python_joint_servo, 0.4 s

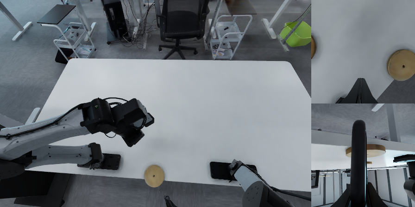R joints 141 116 74 -72 50 -56, -142 -30 74, 68 43 -59, -50 87 6, 13. L joints -62 63 56 -67 5 -17, 87 111 158, 5 -28 -96, -72 -67 17, 0. Camera -81 1 723, 50 8 -86, 8 -100 -4
right.servo_j([2.466, 2.032, 1.295, -1.249, 0.867, -0.977])
right.gripper.move(0.013)
left.servo_j([-1.088, 1.099, 0.981, -1.176, 0.091, -0.303])
left.gripper.move(0.000)

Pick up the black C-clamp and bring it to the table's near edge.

right.servo_j([2.473, 2.081, 1.194, -1.181, 0.855, -0.968])
right.gripper.move(0.000)
left.servo_j([-1.051, 1.176, 1.041, -1.234, 0.121, -0.278])
